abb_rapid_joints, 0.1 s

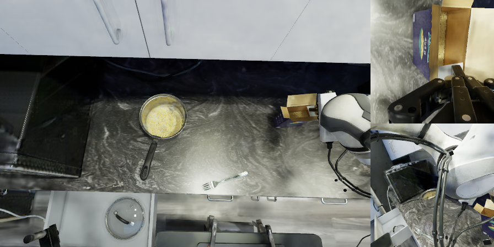R joints -50 26 25 -119 13 159 40, 611 -257 143, 37 11 -92, 91 12 38, 0. Camera 338 194 842, 30 0 -95, 0 -100 0
MoveAbsJ [-49.8,25.5,25.1,-118.9,13.0,159.5,40.2], vmax, fine, tool0;
g_MoveTo 0.0;

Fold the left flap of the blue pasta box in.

MoveAbsJ [-49.6,24.3,25.0,-118.6,13.3,158.6,41.7], vmax, fine, tool0;
g_MoveTo 0.3;
